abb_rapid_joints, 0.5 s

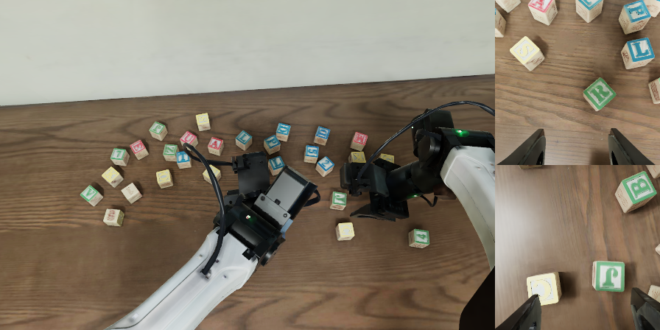R joints -12 119 93 -65 -32 -95, 401 -236 99, 8 52 -85, 99 -11 2, 56. L joints -43 118 92 -37 -29 -41, 417 -27 120, 63 8 -78, 10 -100 -2, 42. Camera 168 -15 749, 45 -2 -89, -7 -100 -1
T_ROB_R: MoveAbsJ [-11.5,119.0,93.1,-65.3,-32.3,-94.9], vmax, fine, tool0;
T_ROB_R: g_MoveTo 56.5;
T_ROB_L: MoveAbsJ [-43.2,117.8,92.0,-36.7,-28.5,-41.2], vmax, fine, tool0;
T_ROB_L: g_MoveTo 41.5;

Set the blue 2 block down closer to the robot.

T_ROB_R: MoveAbsJ [-3.6,126.8,110.7,-60.8,-18.0,-53.1], vmax, fine, tool0;
T_ROB_R: g_MoveTo 57.4;
T_ROB_L: MoveAbsJ [-21.7,130.3,114.5,-45.6,-22.0,-33.9], vmax, fine, tool0;
T_ROB_L: g_MoveTo 42.1;
